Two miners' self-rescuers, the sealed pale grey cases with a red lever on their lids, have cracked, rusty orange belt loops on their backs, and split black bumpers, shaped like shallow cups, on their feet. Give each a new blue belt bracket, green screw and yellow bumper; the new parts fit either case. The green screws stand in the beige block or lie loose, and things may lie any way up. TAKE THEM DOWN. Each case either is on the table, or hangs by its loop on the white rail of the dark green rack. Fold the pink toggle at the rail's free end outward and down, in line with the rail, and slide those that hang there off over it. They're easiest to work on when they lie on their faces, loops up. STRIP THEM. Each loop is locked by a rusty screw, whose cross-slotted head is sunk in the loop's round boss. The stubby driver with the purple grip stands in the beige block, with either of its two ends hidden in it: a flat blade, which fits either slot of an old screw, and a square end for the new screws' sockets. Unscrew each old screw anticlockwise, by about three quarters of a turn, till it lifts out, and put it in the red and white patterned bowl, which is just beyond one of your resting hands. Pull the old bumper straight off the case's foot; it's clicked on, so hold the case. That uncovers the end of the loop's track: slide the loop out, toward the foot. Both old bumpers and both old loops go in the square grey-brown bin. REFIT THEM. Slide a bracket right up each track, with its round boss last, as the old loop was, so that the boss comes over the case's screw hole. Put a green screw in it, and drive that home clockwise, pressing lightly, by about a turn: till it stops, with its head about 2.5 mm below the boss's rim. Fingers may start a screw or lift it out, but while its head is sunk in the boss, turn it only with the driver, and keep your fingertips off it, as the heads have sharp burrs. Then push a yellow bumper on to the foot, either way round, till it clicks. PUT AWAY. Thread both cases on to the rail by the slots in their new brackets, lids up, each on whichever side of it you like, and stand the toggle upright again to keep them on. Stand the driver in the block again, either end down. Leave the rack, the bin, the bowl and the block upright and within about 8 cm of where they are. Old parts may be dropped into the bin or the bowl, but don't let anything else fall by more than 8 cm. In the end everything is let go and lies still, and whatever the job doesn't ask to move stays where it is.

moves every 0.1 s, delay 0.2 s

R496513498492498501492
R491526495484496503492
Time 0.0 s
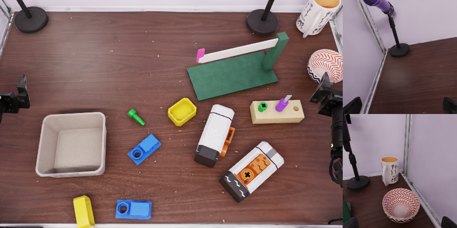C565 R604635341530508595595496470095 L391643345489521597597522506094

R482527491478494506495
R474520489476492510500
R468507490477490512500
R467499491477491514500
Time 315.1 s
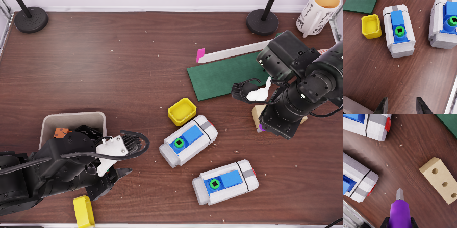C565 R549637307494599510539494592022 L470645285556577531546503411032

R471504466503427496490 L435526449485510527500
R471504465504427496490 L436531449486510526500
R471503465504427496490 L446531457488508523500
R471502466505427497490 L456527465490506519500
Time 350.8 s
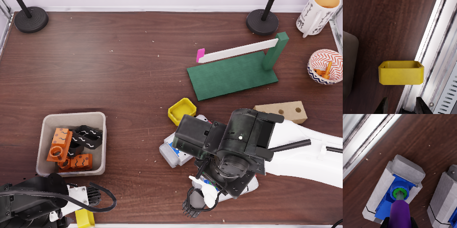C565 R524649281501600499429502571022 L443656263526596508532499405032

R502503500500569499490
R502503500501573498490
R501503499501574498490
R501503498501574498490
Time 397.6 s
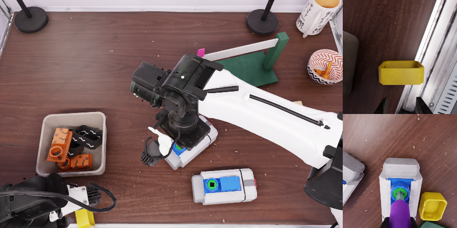C565 R505649304500600500434500575022 L443656263526596508532499405032

R500501500500564499490
R501501500500569499490
R501502499500570499490
R501502499500571499490
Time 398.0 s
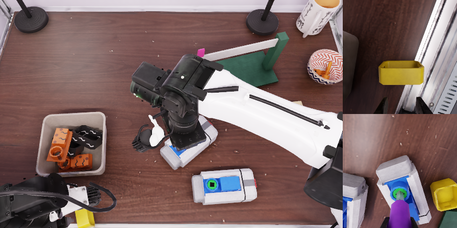C565 R504649304500600500478500598022 L443656263526596508532499405032

R501502499500565500490
R501502498500560499490
R501502499500542499490
R502502498499527499490
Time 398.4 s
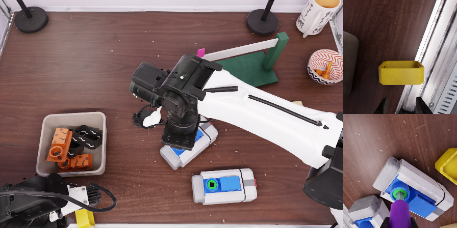C565 R504649304500600500537500593022 L443656263526596508532499405032

R503502500500514499490
R503502501500507499490
R503502500500505499490
R504502500499504498490
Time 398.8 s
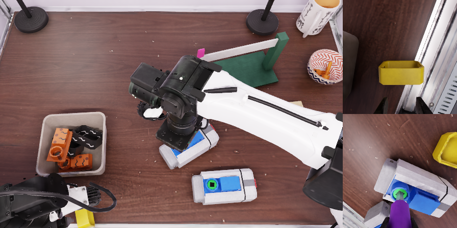C565 R503649304500600500553500585022 L443656263526596508532499405032

R504502500499504498490
R504502500499504498490
R503502500500504499490
R503502500500503499490
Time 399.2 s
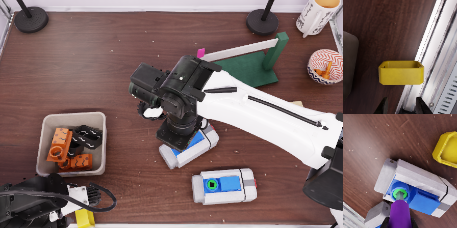C565 R503649304500600500554500584022 L443656263526596508532499405032

R503502499
R503502499
R503502499
R503502499
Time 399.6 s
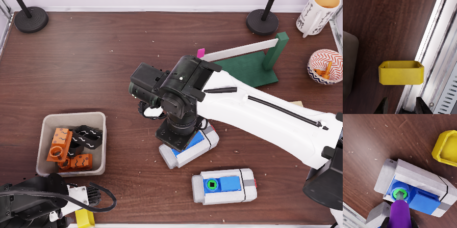C565 R503649304500600500556500583022 L443656263526596508532499405032

R503502499
R503502499
R503502499
R503501499
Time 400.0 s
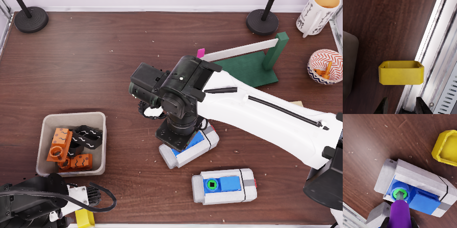C565 R503649304499600500556500583022 L443656263526596508532499405032

R503501499
R503502499
R503501499499492498490
R503501499499484498490
R503498499500481499490
R503495499500480499490
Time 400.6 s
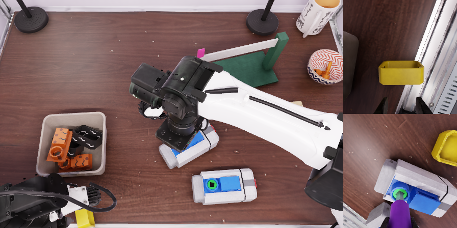C565 R503649304499600501554500584022 L443656263526596508532499405032

R504489498501486501490
R504483498501491502490
R504481497502495503490
R504478497502496503490
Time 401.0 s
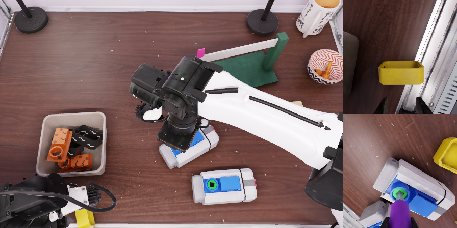C565 R503649304499600501544500590022 L443656263526596508532499405032

R504478497502496503490
R503479499502496503490
R502479499502496503490
R502479499502496503490
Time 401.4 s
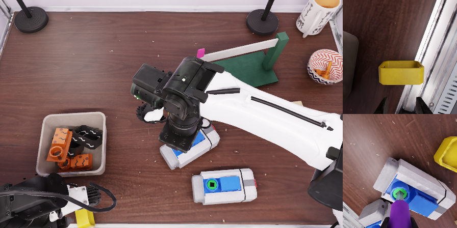C565 R504649304499600501544500590022 L443656263526596508532499405032

R502478499502496503490
R502479499502496503490
R501479499502497503490
R499482501502498504490
R497487502502499504490
R493494504502499504490
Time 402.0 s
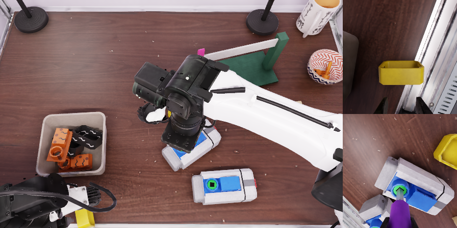C565 R506646302500600500541500591022 L443656263526596508532499405032

R491499504502500503490
R492502503
R494503503
R497505502
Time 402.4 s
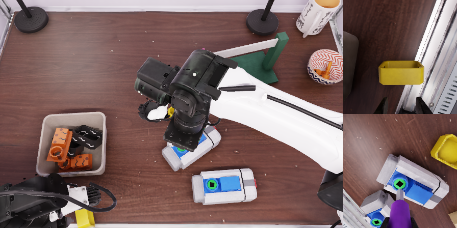C565 R506643303498600502540499591022 L443656263526596508532499405032

R497505502
R497505502
R498505501
R499505501
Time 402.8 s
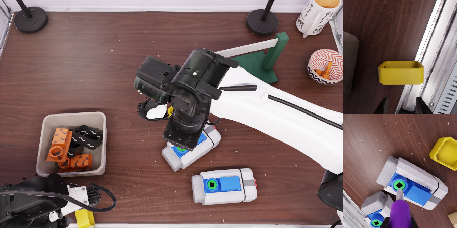C565 R505643303497600503540499591022 L443656263526596508532499405032

R500505500
R500505500
R501505500
R501505500
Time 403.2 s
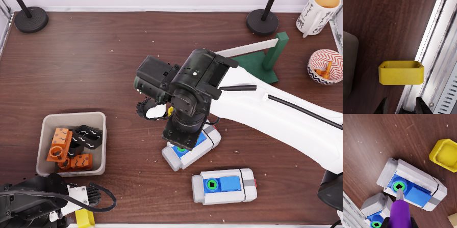C565 R505643303496600503540499591022 L443656263526596508532499405032

R501503499
hold
hold
hold
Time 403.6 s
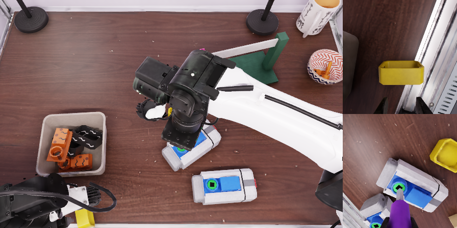C565 R504644303497600503541499591022 L443656263526596508532499405032

R501495500500500502490
R500489500502500504490
R514486507502505505490
R528482513503509506490
R553483523503516505490
R570482533503522505490
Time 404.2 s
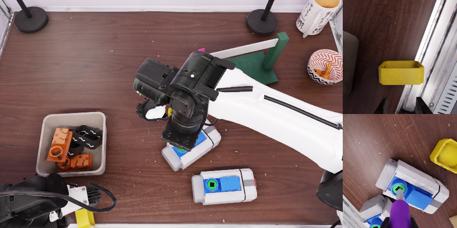C565 R507645304498600502543499590022 L443656263526596508532499405032

R580487535502525504490
R581493534501525502490
R580499531500523501490
R578501529500523501490
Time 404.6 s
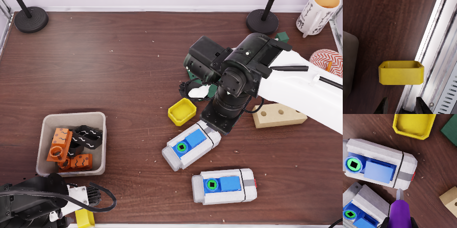C565 R532643315498600503565499576022 L443656263526596508532499405032

R578501529500522501490
R578499529501522501490
R568500527502519502490
R560502524502516502490
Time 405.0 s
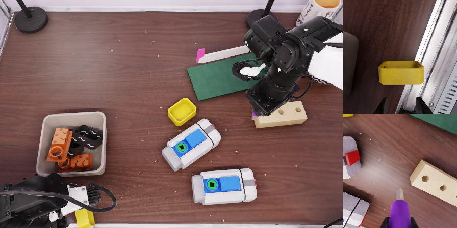C565 R558646326501600501584499554022 L443656263526596508532499405032

R537507516502509502490
R519511509503503502490
R506515502501499501490
R501517498
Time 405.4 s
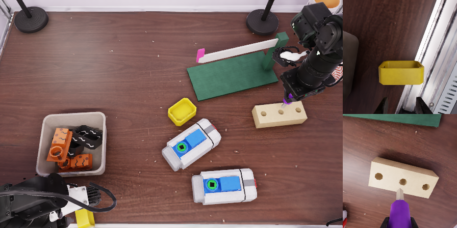C565 R575649333501600502593499537022 L443656263526596508532499405032

R502511498500498501490
R502509496499498501490
R501505496
R501503497
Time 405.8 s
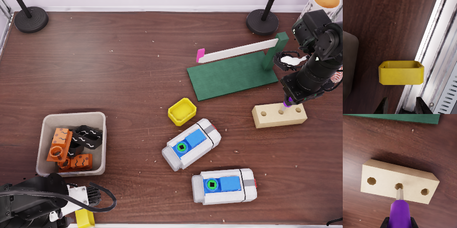C565 R575653333501600502593499538022 L443656263526596508532499405032

R501502497
R501502496
R501502496
R501502496
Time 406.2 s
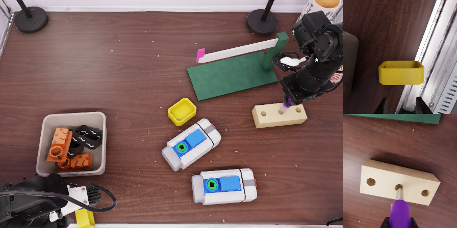C565 R575653333501600502593499538022 L443656263526596508532499405032

R501501497
R500499498
hold
R500499499
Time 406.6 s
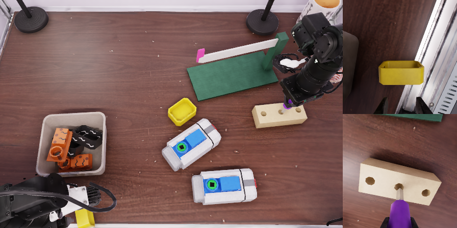C565 R575654332501600501592499539022 L443656263526596508532499405032

hold
hold
R499498499
R499498499
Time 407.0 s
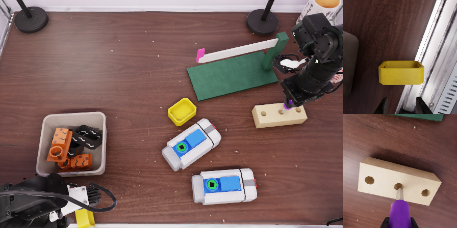C565 R575654332500600501592499540022 L443656263526596508532499405032

R500498499
R500498499
hold
R499498500
hold
R498500501
R497500501500499500490
R496502501
R496503501499499499490
R497505502
R498507503498500499490
R497509503497500499490
R497511503496500499490
R497511504496500499490
R497510505497500499490
R497508505
R497508505
R497508505
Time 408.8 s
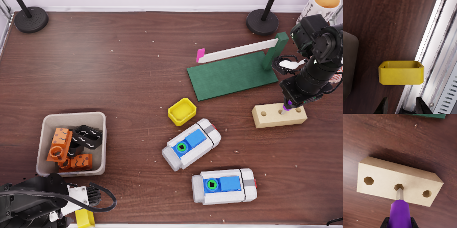C565 R575655332501600499592500540022 L443656263526596508532499405032

R497508505
R497508504
R498507503
R498507502
R498507502
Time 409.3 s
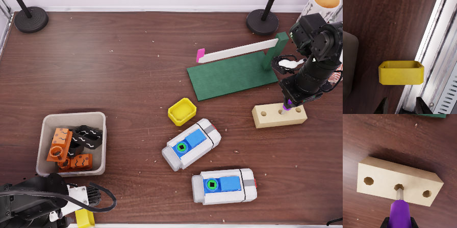C565 R575655332501600497592500540022 L443656263526596508532499405032

R498507502
R498507502
R498507502
R498507502
R498507502
R498507502
R498507502
R498506502
R498504502502500500490
R498500502503500501490
R498496501504500501490
R499495500505500501490
R499494499505500501490
R499494500505500501490
R499494500504500501490
R499494500504500501490
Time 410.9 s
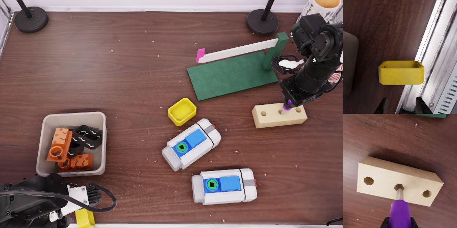C565 R575655332501600498592500540022 L443656263526596508532499405032

R499494500504500501490
R499494500504500501490
R499494500504500501490
R499494500
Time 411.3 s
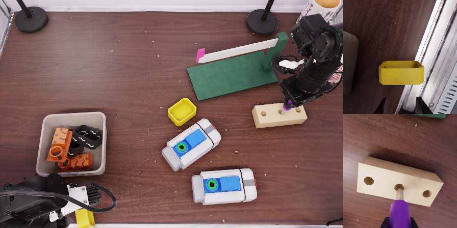C565 R575655332501600499592500540022 L443656263526596508532499405032

R500494499
R500495498
R501497498
R501500498
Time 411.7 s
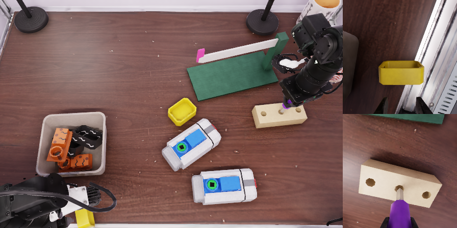C565 R575654333500600503592499540022 L443656263526596508532499405032

R501500498
R501500498
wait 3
R500500499
R500501499
R500502499499500500490
R500503499
R500504499498500499490
R500506499
R500507499
R499509500497500499490
R499511500496500499490
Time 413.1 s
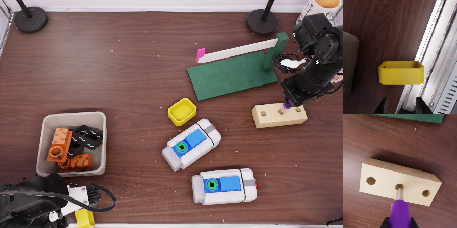C565 R575654332500600502592499540022 L443656263526596508532499405032

R499513501496500499490
R499513501496500499490
R499512502496500499490
R499510502497500499490
R499509502
R499508502
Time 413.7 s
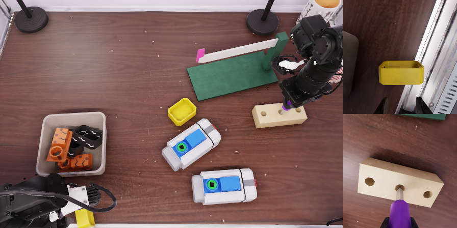C565 R575656332501600500592499540022 L443656263526596508532499405032

R499508502
R499508502
R499508502
R499508501
R499505500
hold
